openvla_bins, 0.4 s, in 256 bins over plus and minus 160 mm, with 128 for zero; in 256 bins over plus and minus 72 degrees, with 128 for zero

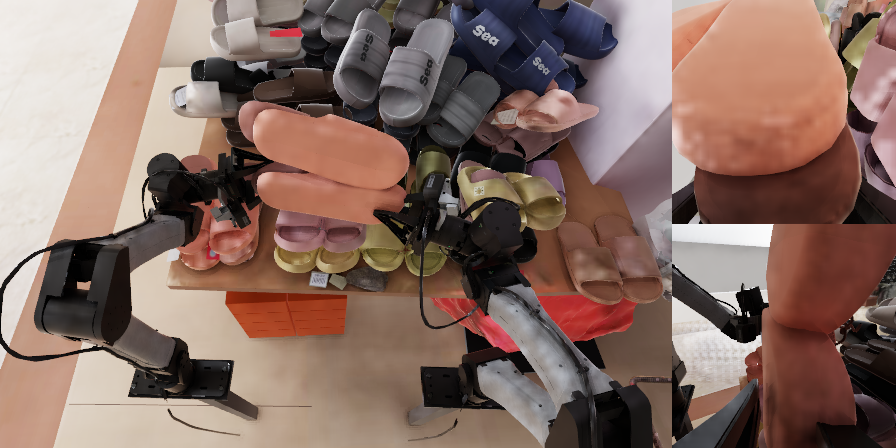R 85 -28 676, -93 -35 13, 37 -79 50, 29. L -128 -97 760, 98 -18 1, 9 57 82, 69. Camera 881, -1 -52 -86

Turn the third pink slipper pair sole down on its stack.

128 128 128 128 128 128 0 127 127 129 128 128 128 73
